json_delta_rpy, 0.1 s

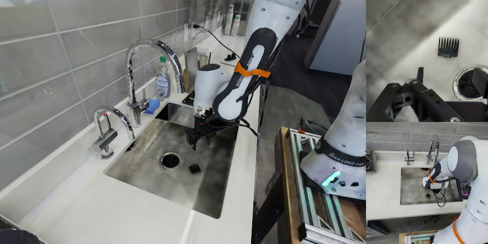R 443 13 145, -4 1 -100, 65 76 -2, 68. Camera 337 568 688, 26 -75 -60, -93 -37 5

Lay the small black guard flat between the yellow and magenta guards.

{"arm": {"position": {"x": 0.6, "y": 2.7, "z": -1.8}, "grip": 0.77}}
